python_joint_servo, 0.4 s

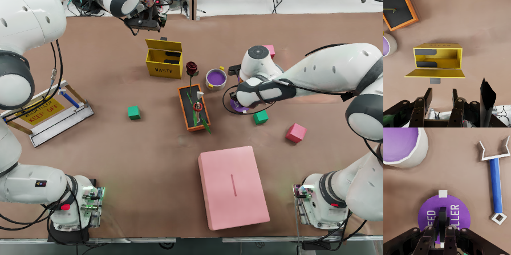R joints 49 19 -13 -132 6 149 19, 415 -220 56, -2 -3 -100, 24 -97 2, 12. L joints -5 27 -32 -88 22 123 146, 647 179 286, 20 -4 -98, 14 99 -1, 38. Camera -77 22 1045, 34 0 -94, -1 -100 0
right.servo_j([0.863, 0.331, -0.229, -2.298, 0.110, 2.592, 0.339])
right.gripper.move(0.012)
left.servo_j([-0.083, 0.478, -0.557, -1.535, 0.387, 2.138, 2.543])
left.gripper.move(0.038)

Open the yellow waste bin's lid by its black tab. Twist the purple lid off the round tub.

right.servo_j([0.855, 0.377, -0.216, -2.280, 0.138, 2.646, 0.345])
right.gripper.move(0.000)
left.servo_j([-0.060, 0.413, -0.569, -1.634, 0.359, 2.163, 2.533])
left.gripper.move(0.039)
